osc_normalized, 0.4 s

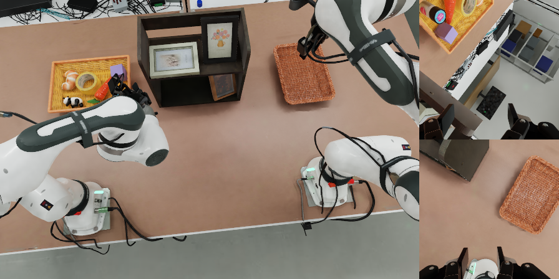R 308 -359 475, 1 -1 -100, 51 -86 1, 43. L 336 238 374, 89 35 -28, 3 58 82, 75. Camera -145 -13 1113, 30 -2 -95, -11 -99 -1

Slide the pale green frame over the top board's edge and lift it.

[0.000, 0.012, 0.000, 0.015, 0.009, -0.001, 0.05, 0.092, -0.216, -0.249, 0.325, 0.011, -0.307, -0.67]
